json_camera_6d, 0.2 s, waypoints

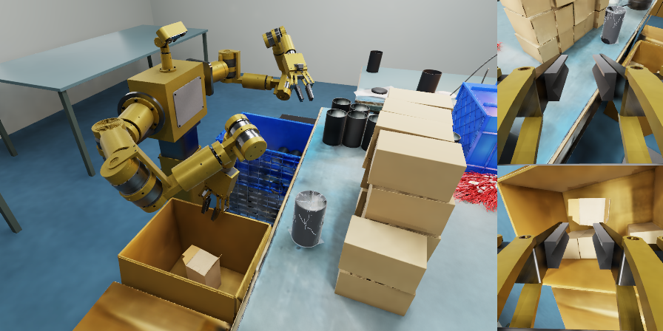R -129 158 1001, -27 69 68, 80 55 -24, 29. L 235 -279 1231, 20 89 -41, -97 13 -19, 29. Camera 736, 0 -83 -56
{"right": {"position": [-0.129, 0.158, 1.001], "rotation": [0.533, -0.477, 0.699, 0.802, 0.549, -0.236], "gripper": 0.029}, "left": {"position": [0.235, -0.279, 1.231], "rotation": [0.114, -0.441, -0.890, -0.973, 0.131, -0.189], "gripper": 0.029}}

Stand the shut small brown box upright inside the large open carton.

{"right": {"position": [-0.130, 0.150, 0.994], "rotation": [0.525, -0.484, 0.700, 0.809, 0.538, -0.235], "gripper": 0.030}, "left": {"position": [0.235, -0.279, 1.230], "rotation": [0.115, -0.441, -0.890, -0.973, 0.130, -0.190], "gripper": 0.029}}
